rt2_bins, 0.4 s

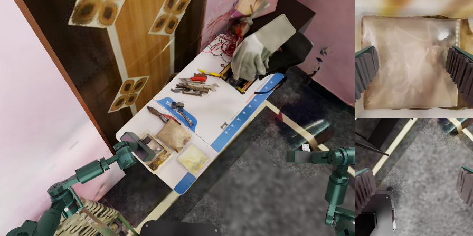R 443 -453 232, 26 0 -97, -1 -100 0, 80. L 507 193 56, 30 -27 -92, -65 -76 1, 69. Camera 71 48 1430, 40 1 -92, 6 -100 2

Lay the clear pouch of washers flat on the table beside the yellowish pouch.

0 128 128 128 128 128 128 0 128 128 123 128 128 128 34
